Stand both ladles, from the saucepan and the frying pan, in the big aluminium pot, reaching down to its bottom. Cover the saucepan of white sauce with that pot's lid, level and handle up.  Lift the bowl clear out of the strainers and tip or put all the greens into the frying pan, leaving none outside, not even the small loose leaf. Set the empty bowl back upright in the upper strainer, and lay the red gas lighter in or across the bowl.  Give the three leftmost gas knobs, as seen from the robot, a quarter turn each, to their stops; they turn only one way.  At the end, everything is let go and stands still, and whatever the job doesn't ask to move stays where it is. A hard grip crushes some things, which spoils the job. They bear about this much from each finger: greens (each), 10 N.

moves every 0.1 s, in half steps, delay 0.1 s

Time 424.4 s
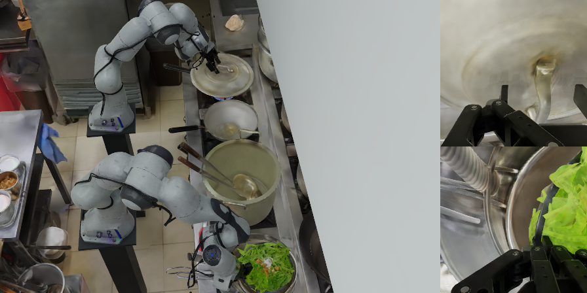C552 R514960443535593514587463533005e433812467 L496954740548587495513499599087e432817668

L500486496
L498488496
L496490496
L494492496
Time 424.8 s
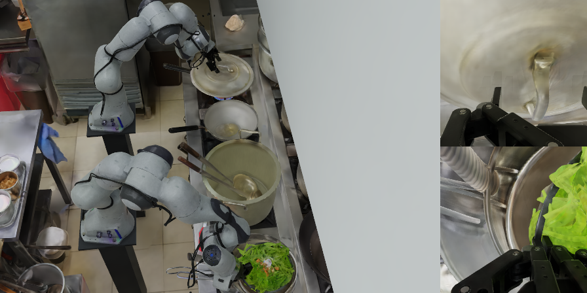C552 R514960443535593514587463533005e433812467 L497953741549587495513498599088e431816668

L492496494
L492500494
L494502494
L496502496
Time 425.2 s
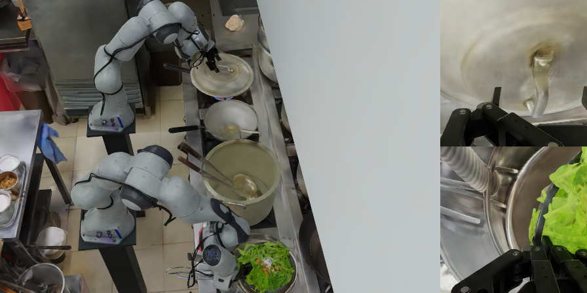C552 R514960443535593514587463533005e433812467 L496952740549587495512499599088e431815667

R498492500 L492488498
R498484500 L486474499
R498462500 L460446498498496500500
R500440502 L436424493494492502500
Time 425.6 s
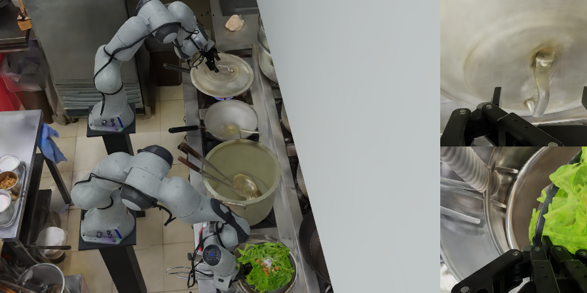C552 R514960443535593514587463533005e432811467 L495951740549587496510498599088e428812667

R500404500 L415442479486480503500
R500370500500498500495 L405466464480468503500
R498336496500492500495 L402494452476462503500
R494316494500488500495 L404510450474458505500
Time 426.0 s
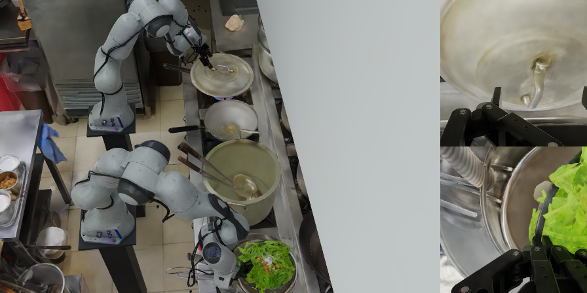C552 R515947442535593514585462536005e426804473 L480945736548587496493508599088e420805666

R488306494502484502495 L414516454474456507500
R484308491502484502495 L421514463474454505500
R482312491500484502495 L429514467474452505500
R482318491500484502495 L431512471474452505500
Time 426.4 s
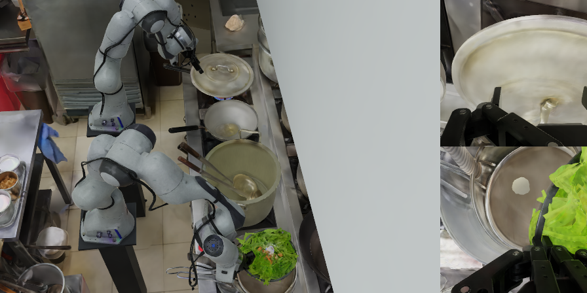C552 R514922440534592518581461544005e414794481 L467949729545589494470522593088e415801666

R484322505500482504495 L435514473474454507500
R487324516500478504495 L439514476474454507500
R494334544500474504495 L443516478472454507500
R497344566498472504495 L445518480472454505500
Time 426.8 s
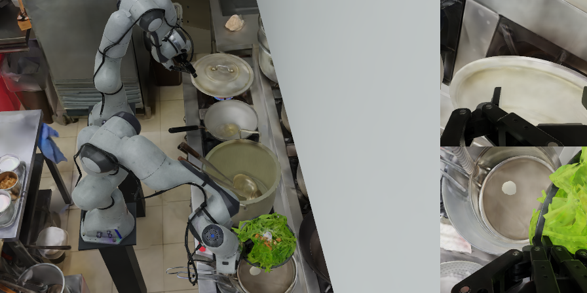C552 R513903443532592523575461554005e405789488 L457953724542590492450531581088e414800666

R498374596498470504495 L449522482470456505500
R497398620498470504495 L453524480468456505500
R497428636498470504495 L461528480466456503500
R492452642498472504495 L463534480466458505500
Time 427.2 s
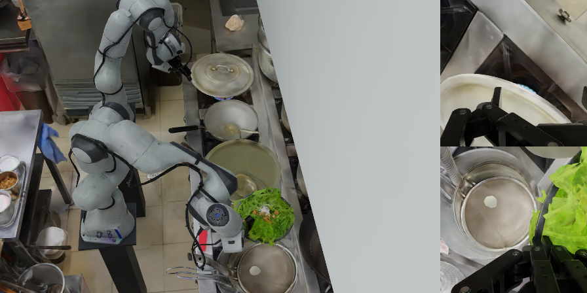C552 R514888463527592529563460567005e397787495 L448957718540591487429540559088e413800668

R488468644496474504495 L465544481466458505500
R486476642496474504495 L465552481466460507500
R486476642496474502495 L465560483464460509500
R488472642498476502495 L467566485464460509500
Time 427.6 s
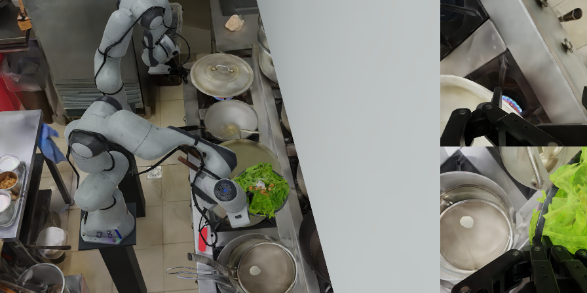C552 R514888484521592532553462576005e394786499 L443961714541589480419545538088e415802670

R490470642498476500495 L469570487464458509500
R492468642498478500495 L473572487464458509500
R494468644500478500495 L476572491464458509500
R498466644500480498495 L480574493464458509500
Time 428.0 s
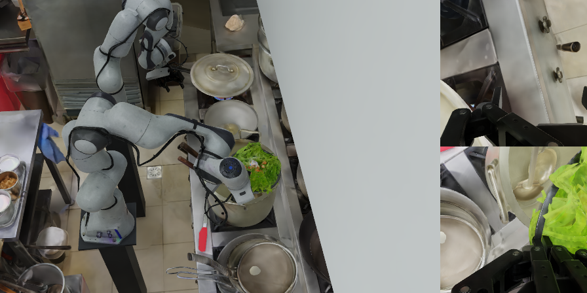C552 R513889507515593534540463584005e393786503 L437968708541587472412546511088e419807675

R500466646500480498495 L482576497464458507500
R504466646502480498495 L484578497464458507500
R508464646502480498495 L484580499464460509500
R516464647502480498495 L484582499462460508500
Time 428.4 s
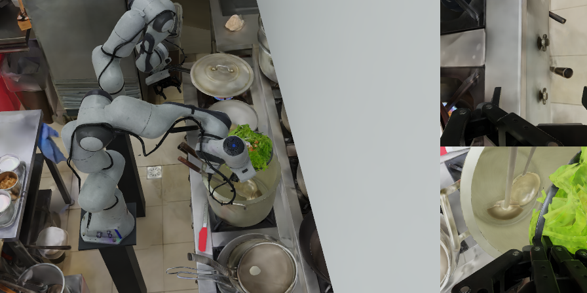C552 R510889529509593535526464589005e393786505 L433976705544583466410541484088e424814682

R522466649502480498495 L486582501462460508500
R528470651504480498495 L486584501462460508500
R532474651504478500495 L486584503462460508500
R534478649502478500495 L486584503460460508500
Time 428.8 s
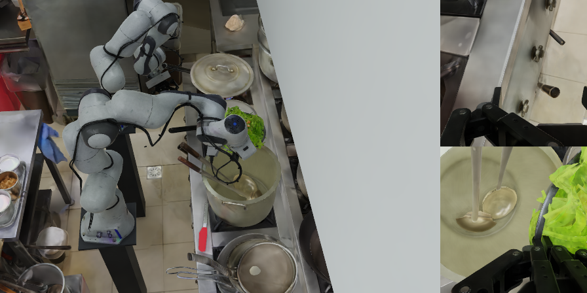C552 R509887553505593537513463592005e395786507 L430984703547579460414531460088e427824690

R536478650500478500495 L488584506460460508500
R538480648498478500495 L490584508460460508500
R540480650498478500495 L492584510458462508500
R540482652500478500495 L494584510458462508500
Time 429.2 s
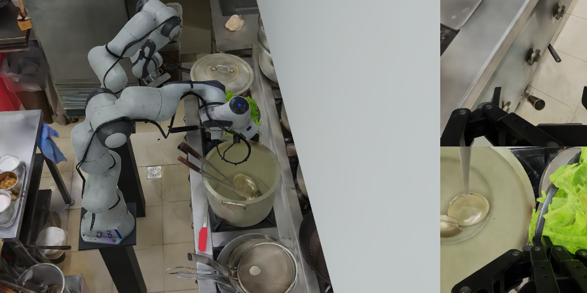C552 R509887578499593538497462593005e406789509 L428994703552573456425514435088e427836699

R546492652500476500495 L498582512456464508500
R548500650498474500495 L500582510454466508500
R558518644498472500495 L504578512452468508500
R564532643496470500495 L504578512452470506500
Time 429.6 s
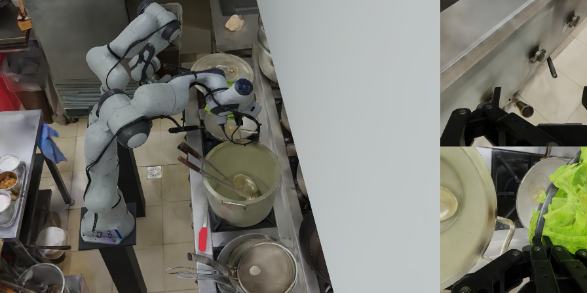C552 R511889601494593537480462590005e419796514 L429999706558567453439496421088e425848707

R575554631496468500495 L508576512450470506500
R581568623494468500495 L510576512450470504500
R590586606494468500495 L514574513450470504500
R596598594492466498495 L518574513450470504500
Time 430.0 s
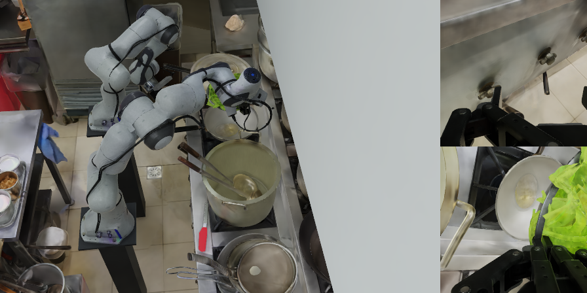C552 R517901619488593535463463585005e436809521 L432999709564559450455476414088e421860713

R597600574492468496495 L520570513452472502500
R596598562492470496495 L520566511454474500500
R584582547492476496495 L518556507458480498500
R575568537492480494495 L514550503464484499500
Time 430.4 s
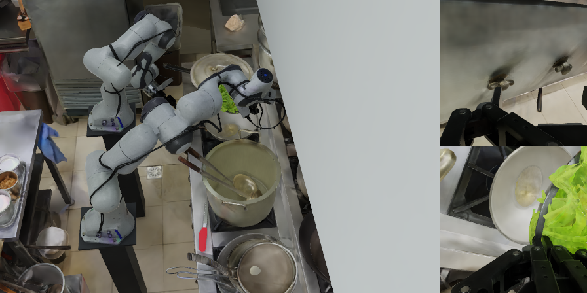C552 R526915627484593532450464579005e447825529 L435999712570552450468460414088e417869717

R561544524492488494495 L508540498472490497500
R547524516492492494495 L504530494478494497500
R534506505492496496495 L498522488484498495500
R524494499490498496495 L497516486486500495500e471532513
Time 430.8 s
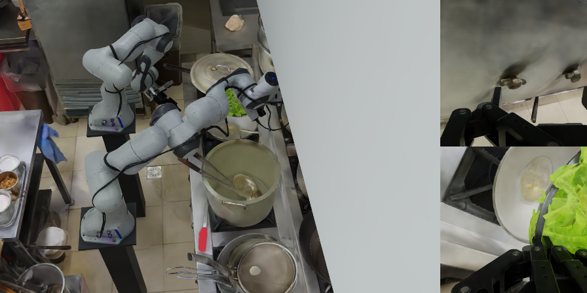C552 R531922631483593532445464576005e451838535 L437999714572548450474453416088e414875718

R518490495490500496495 L493512484490502494500e473526513
R514490493490500496495 L493510484490502494500
R512494492490500496495 L491512486492502496500
R510496492490500498495 L491512486492502496500
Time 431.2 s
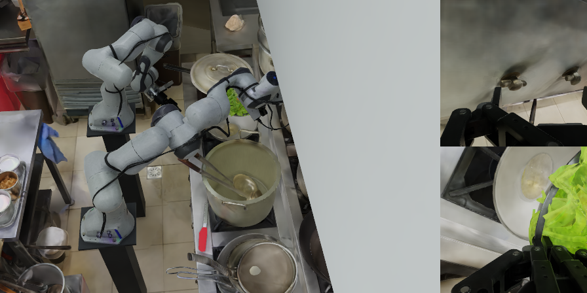C552 R532921631483593531445465575005e451840536 L437999714573547449473451417088e412876719

R510496496492502498495 L492512488494502496500
R510496500494504498495 L496510490
R510498502 L498506494
R506498502
